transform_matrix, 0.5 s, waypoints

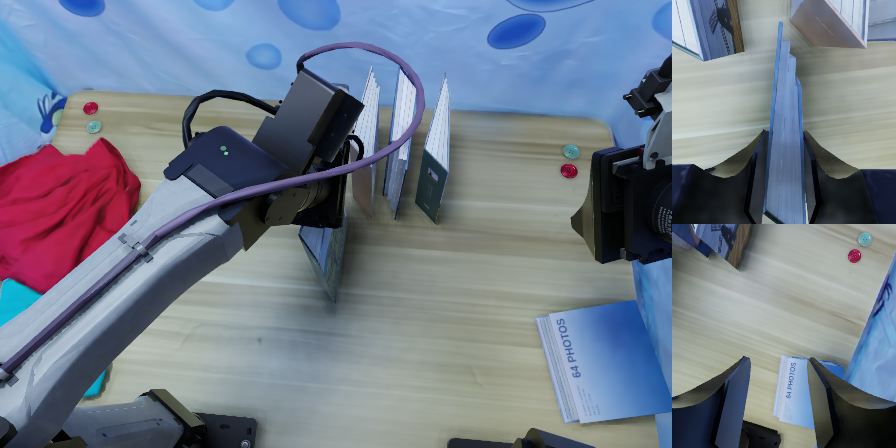R 264 -241 279, 63 22 -75, 33 -94 0, 46. L 295 58 178, 49 -12 -86, -11 -99 8, 26. Camera 54 -5 730, 37 7 -93, 9 -100 -4
right matrix: 0.704 0.334 0.627 0.264 0.251 -0.943 0.221 -0.241 0.665 0.002 -0.747 0.279; gripper: 0.046
left matrix: 0.866 -0.109 0.489 0.295 -0.056 -0.991 -0.123 0.058 0.497 0.079 -0.864 0.178; gripper: 0.026

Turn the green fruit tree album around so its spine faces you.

right matrix: 0.727 0.339 0.597 0.260 0.257 -0.941 0.221 -0.241 0.637 -0.008 -0.771 0.273; gripper: 0.045
left matrix: 0.871 -0.106 0.480 0.318 -0.073 -0.994 -0.087 0.067 0.486 0.041 -0.873 0.182; gripper: 0.000
